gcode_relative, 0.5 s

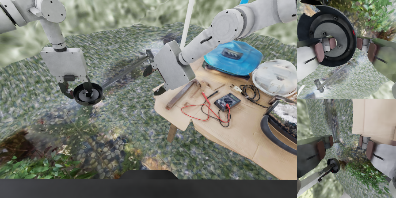R 574 -18 772, 46 34 -82, -66 -48 -58, 101. L 554 395 688, -6 8 -100, -10 99 8, 62. Base. Head 0 50. Camera 62 -2 1249, 64 0 -77, 0 -100 0

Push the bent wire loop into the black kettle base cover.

T1 G91 G1 X0.0 Y0.0 Z0.0 A0.0 B0.0 C0.0 S100.5
T2 G91 G1 X14.8 Y-148.8 Z-8.6 A-9.1 B-4.7 C-9.6 S61.1
